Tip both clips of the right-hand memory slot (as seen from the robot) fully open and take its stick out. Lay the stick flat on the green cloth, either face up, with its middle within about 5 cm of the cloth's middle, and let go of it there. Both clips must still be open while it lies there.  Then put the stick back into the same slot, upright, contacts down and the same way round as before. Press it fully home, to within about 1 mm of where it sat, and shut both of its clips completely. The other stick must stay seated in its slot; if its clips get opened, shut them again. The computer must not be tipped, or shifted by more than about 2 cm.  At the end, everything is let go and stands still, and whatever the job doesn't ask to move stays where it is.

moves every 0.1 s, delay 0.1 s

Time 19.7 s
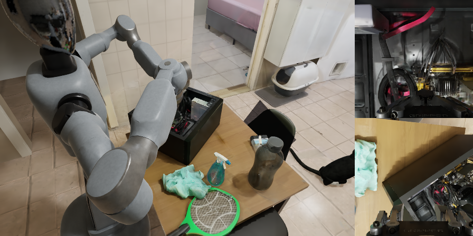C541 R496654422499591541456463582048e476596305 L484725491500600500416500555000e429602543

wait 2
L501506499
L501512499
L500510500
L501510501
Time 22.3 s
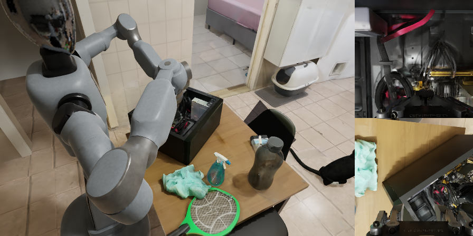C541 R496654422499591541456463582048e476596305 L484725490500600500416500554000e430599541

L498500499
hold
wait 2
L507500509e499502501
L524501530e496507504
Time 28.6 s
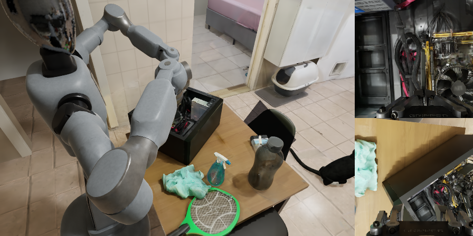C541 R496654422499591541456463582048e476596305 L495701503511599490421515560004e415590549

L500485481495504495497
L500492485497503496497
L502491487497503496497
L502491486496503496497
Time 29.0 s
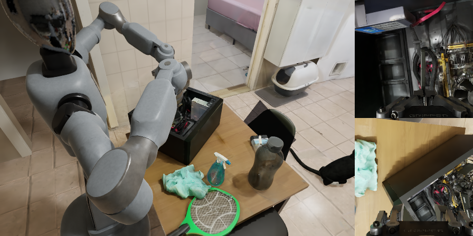C541 R496654422499591541456463582048e476596305 L495695495518597482426525563004e409589551

L503491487496502495497
L502491488497502496497
L502491487497503496497
L503490487497503496497
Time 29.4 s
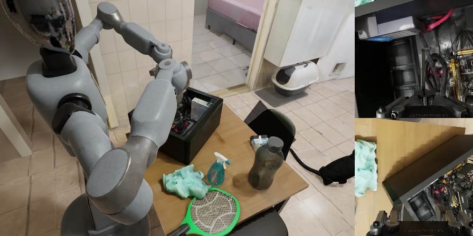C541 R496654422499591541456463582048e476596305 L495692489522595476430532564004e407589552

L502490487497503496497
L502490486497503495497
L502491487496502495497
L502491487496502496497
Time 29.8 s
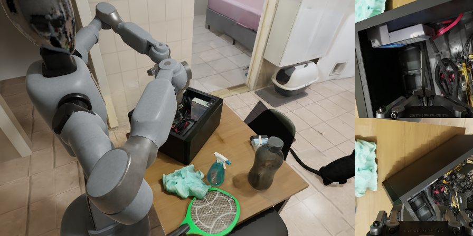C541 R496654422499591541456463582048e476596305 L496689484527592471435539565004e405590553

L502492488497503496497
L501492487497503496497
L501492487497502497497
L501492486497503496497
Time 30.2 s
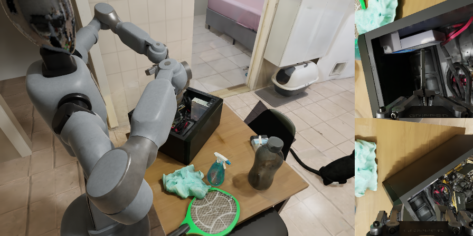C541 R496654422499591541456463582048e476596305 L497686479530589466439546565004e403591554

L501492486496503496497
L500493486496503496497
L502492487496502496497
L501492487497502497497
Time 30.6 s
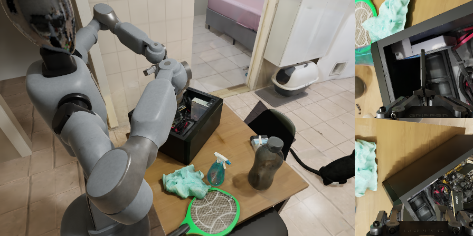C541 R496654422499591541456463582048e476596305 L497683474534585460444552564004e402592554

L501492487497503497497
L501492486497503496497
L501493487496503496497
L501492487496503496497
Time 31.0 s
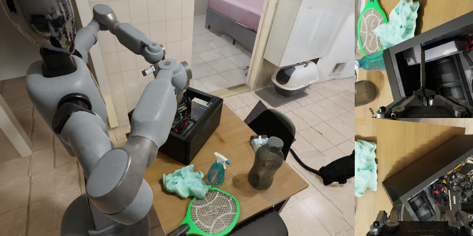C541 R496654422499591541456463582048e476596305 L497680468537582455449558564004e401592555

L501492487497502496497
L501492486497502496497
L501493487497502496497
L501493488496502496497
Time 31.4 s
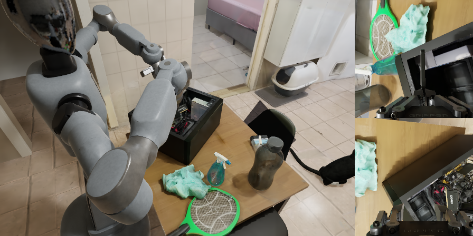C541 R496654422499591541456463582048e476596305 L498677463540577450455563563004e400593555

L501492487496503496497
L501492487497503496497
L501492487497503496497
L501492487496503496497
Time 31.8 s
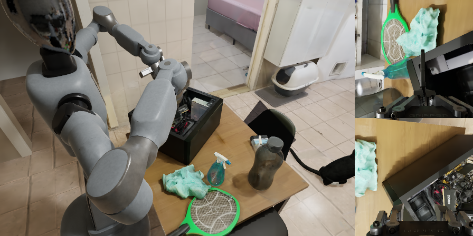C541 R496654422499591541456463582048e476596305 L498674458542572445461569561004e400595556

L501492487496502497497
L501493488497502497497
L502492487497502496497
L501493486497503496497
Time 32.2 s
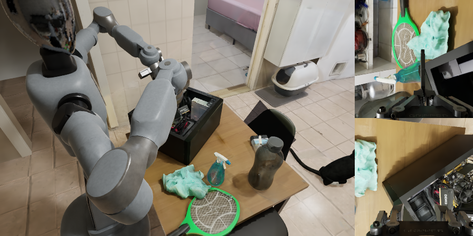C541 R496654422499591541456463582048e476596305 L499671453544567440466574558004e400596556

L501492486497503496497
L501492486496503496497
L501492486496503496497
L500493486497503497497
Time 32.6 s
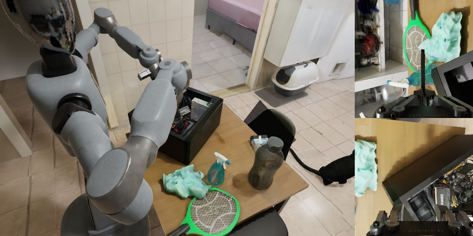C541 R496654422499591541456463582048e476596305 L499668448545562435473578556004e401597556

L500493487497502497497
L501492487497502496497
L501493487497503496497
L501492486496503496497
